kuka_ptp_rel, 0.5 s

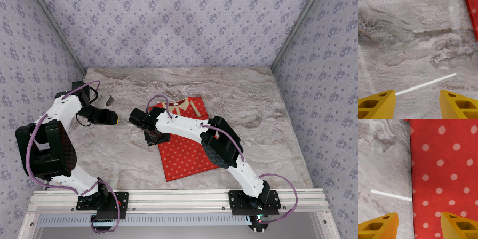R joints 60 131 109 -62 7 45, 251 91 53, 15 2 -99, 25 -97 1, 42. L joints 11 95 67 -54 23 19, 324 303 103, 19 -35 -92, -20 -93 31, 42. Camera -104 -5 844, 51 0 -86, -1 -100 0

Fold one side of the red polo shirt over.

R: PTP_REL {A1 0.01, A2 0.78, A3 -2.60, A4 3.65, A5 0.00, A6 -0.33}
R: GRIP(42.3)
L: PTP_REL {A1 0.00, A2 0.00, A3 0.00, A4 0.00, A5 0.00, A6 -0.08}
L: GRIP(42.2)
